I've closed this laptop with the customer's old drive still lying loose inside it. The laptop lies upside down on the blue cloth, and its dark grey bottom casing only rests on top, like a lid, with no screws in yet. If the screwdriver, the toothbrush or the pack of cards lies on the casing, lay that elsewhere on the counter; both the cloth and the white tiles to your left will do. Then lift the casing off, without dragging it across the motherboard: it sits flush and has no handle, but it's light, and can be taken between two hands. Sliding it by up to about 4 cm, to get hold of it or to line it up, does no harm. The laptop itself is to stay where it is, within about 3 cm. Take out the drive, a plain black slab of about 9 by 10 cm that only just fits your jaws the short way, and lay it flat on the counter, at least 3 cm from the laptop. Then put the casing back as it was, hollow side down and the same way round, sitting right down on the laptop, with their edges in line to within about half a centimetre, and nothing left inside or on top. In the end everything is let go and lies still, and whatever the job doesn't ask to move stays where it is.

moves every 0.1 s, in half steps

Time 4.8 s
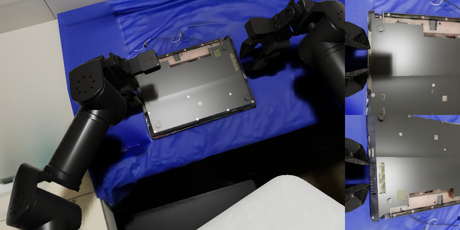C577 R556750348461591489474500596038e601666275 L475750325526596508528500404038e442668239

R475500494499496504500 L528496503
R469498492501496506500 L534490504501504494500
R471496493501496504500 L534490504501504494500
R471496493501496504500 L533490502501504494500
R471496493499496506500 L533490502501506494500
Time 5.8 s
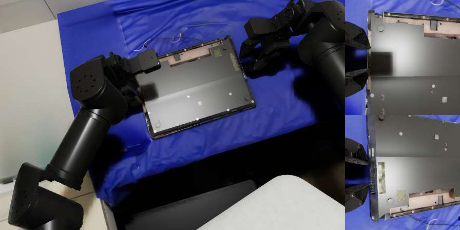C577 R556750348461592490473500596038e601666275 L475750325526596508528500404038e443668239

R471496493499496506500 L533490502501506496500
R471496493499496506500 L533490502501504494500
R471496493499496504500 L533492502501504494500
R471496493501496504500 L533492502501504494500
R471496493501496504500 L533490502501506494500
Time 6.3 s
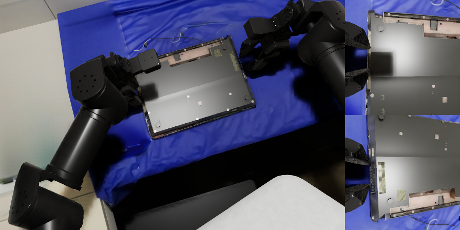C577 R556750348461592490474500596038e601666276 L475750325526596508528500404038e443668239

R471496491501496506500 L533490502501506494500
R471496491499496506500 L533490502501506494500
R471496491499496506500 L533490502501504494500
R471496491499496506500 L533490502501504494500
R471496493499496506500 L533490502501504494500
R471486491499496506500 L533480502501506494500
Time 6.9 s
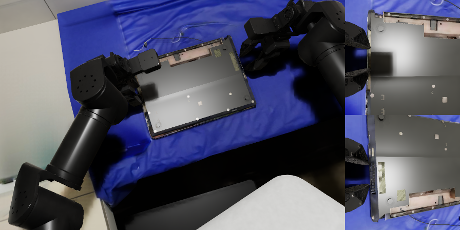C577 R556750348461592489474500596038e601666275 L475750325526596508528500404038e443668239

R471476491501496506500 L531472501501506494500
R467452492501496506500 L528448503501506496500
R467432492501496506500 L524428502501504496500
R438436477500494508500 L495432488503506497500
R410452457500494510500 L466448469503506497500
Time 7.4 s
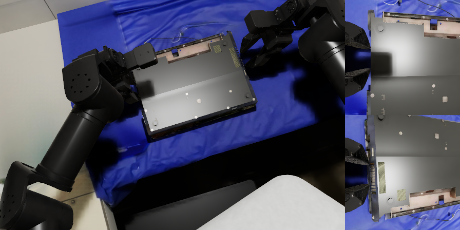C577 R553740346461592490474500597038e604668272 L472739323526596507528500404038e437666237

R385476439500494510500 L440474452
R378488433500494508500 L433490447500504498500
R375494430498494508500 L429496444
R375494430498494508500 L429496446500504500500
R375494430498494510500 L429496446
